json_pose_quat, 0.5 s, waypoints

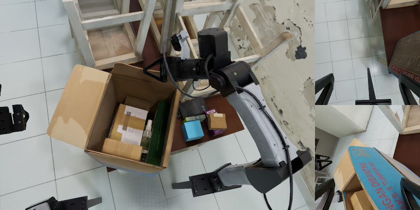R 350 -85 541, 38 78 -49, 38 -62 -69, 98. L 275 349 493, 45 -2 -89, -1 -100 2, 98. Camera 30 25 1062, 36 -16 -92, -18 -98 11
{"right": {"position": [0.350, -0.085, 0.541], "rotation": [0.428, -0.860, -0.088, -0.264], "gripper": 0.098}, "left": {"position": [0.275, 0.349, 0.493], "rotation": [0.009, 0.973, -0.003, 0.229], "gripper": 0.098}}

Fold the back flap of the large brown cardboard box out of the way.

{"right": {"position": [0.301, -0.076, 0.511], "rotation": [0.339, -0.873, -0.186, -0.297]}, "left": {"position": [0.274, 0.349, 0.493]}}
